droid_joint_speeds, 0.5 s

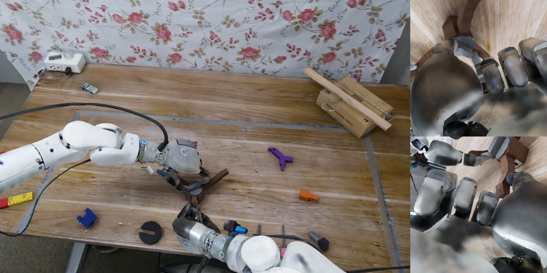R joints -45 -58 -57 -135 -133 25 7, 384 17 62, 70 5 -71, 8 -100 0, 15, tips 33 -146 241, 32 -170 241, 29 -143 144, 51 -138 138, 63 -148 117. L joints 0 52 80 -89 45 -36 -3, 472 26 70, 1 -11 -99, 49 -86 10, 32, tips -44 149 230, -43 192 230, -14 157 133, 6 159 130, 23 168 117. Camera 36 -36 891, 60 4 -80, 6 -100 0

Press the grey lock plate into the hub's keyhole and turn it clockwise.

[0.00, 0.00, 0.00, 0.00, 0.00, 0.00, 0.00, 0.85, 0.000, 0.000, 0.000, 0.000, 0.000, 0.000, 0.000, 0.000, 0.000, 0.000, 0.000, 0.000, 0.000, 0.000, 0.000, -0.35, -0.56, 0.19, 0.92, 0.77, -0.77, 0.95, 1.00, 0.000, 0.000, 0.000, 0.000, 0.000, 0.000, 0.000, 0.000, 0.000, 0.000, 0.000, 0.000, 0.000, 0.000, 0.000]
